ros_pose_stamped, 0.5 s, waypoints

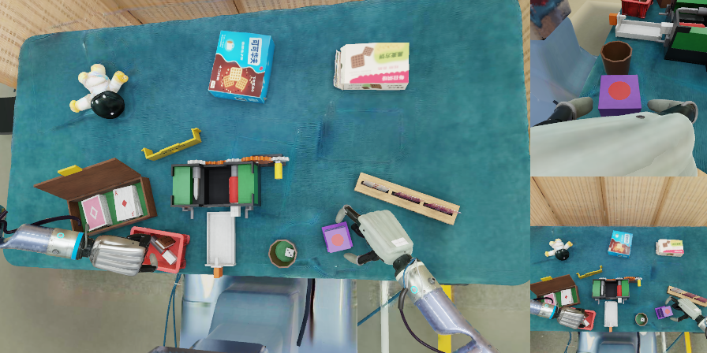R 287 -277 105, -21 79 -57, 97 25 -2, 66, tips -9 89 128, -19 149 140, -25 92 89, -46 87 89, -60 89 72. L 245 207 100, -17 15 -97, -46 -88 -5, 39, tips 26 93 115, 48 135 134, 43 85 81, 56 87 66, 71 88 55. Camera 342 -253 906, 10 19 -98, 1 -98 -19
right_pose: {position: {x: 0.2873, y: -0.2775, z: 0.1047}, orientation: {x: -0.547, y: -0.698, z: -0.278, w: 0.369}}
right_gripper: {position: 0.0661}
right_thumb: {thumb_x: -0.0085, thumb_y: 0.0887, thumb_z: 0.1282}
right_index: {index_x: -0.0190, index_y: 0.1488, index_z: 0.1405}
right_middle: {middle_x: -0.0250, middle_y: 0.0915, middle_z: 0.0892}
right_ring: {ring_x: -0.0458, ring_y: 0.0871, ring_z: 0.0887}
right_little: {little_x: -0.0596, little_y: 0.0888, little_z: 0.0716}
left_pose: {position: {x: 0.2449, y: 0.2065, z: 0.0996}, orientation: {x: -0.965, y: 0.235, z: 0.102, w: 0.052}}
left_gripper: {position: 0.0392}
left_thumb: {thumb_x: 0.0262, thumb_y: 0.0930, thumb_z: 0.1153}
left_index: {index_x: 0.0483, index_y: 0.1352, index_z: 0.1342}
left_middle: {middle_x: 0.0433, middle_y: 0.0852, middle_z: 0.0813}
left_ring: {ring_x: 0.0558, ring_y: 0.0871, ring_z: 0.0661}
left_little: {little_x: 0.0714, little_y: 0.0876, little_z: 0.0554}

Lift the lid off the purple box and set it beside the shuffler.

right_pose: {position: {x: 0.2860, y: -0.2765, z: 0.1009}, orientation: {x: -0.547, y: -0.700, z: -0.273, w: 0.369}}
right_gripper: {position: 0.0298}
right_thumb: {thumb_x: -0.0070, thumb_y: 0.0935, thumb_z: 0.1208}
right_index: {index_x: -0.0196, index_y: 0.1387, index_z: 0.1406}
right_middle: {middle_x: -0.0250, middle_y: 0.0915, middle_z: 0.0891}
left_pose: {position: {x: 0.2622, y: 0.2503, z: 0.1289}, orientation: {x: -0.992, y: 0.088, z: 0.082, w: 0.035}}
left_gripper: {position: 0.0454}
left_thumb: {thumb_x: 0.0261, thumb_y: 0.0931, thumb_z: 0.1151}
left_index: {index_x: 0.0483, index_y: 0.1349, index_z: 0.1342}
